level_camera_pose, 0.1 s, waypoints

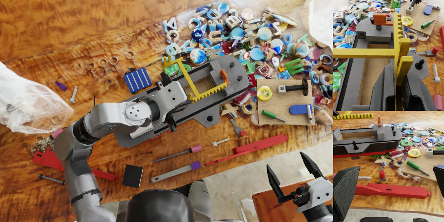R 279 694 37, -34 25 91, 94 3 34, 82. L 57 691 189, 77 52 37, 44 -2 -90, 6. Camera 846, 0 97 23, 100 0 0
R570674259466525591594503534082 L514673297577552537544498410006

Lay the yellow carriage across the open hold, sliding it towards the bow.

L524675296578549538543501410000
